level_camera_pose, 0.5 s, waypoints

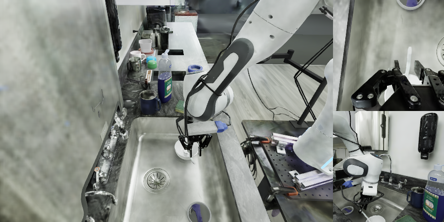R 123 622 495, 6 96 -28, -99 2 -14, 35. Camera 736, 0 62 78, 100 0 0
R531656374506596472401502486035

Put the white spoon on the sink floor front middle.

R529664372504596473401500486036
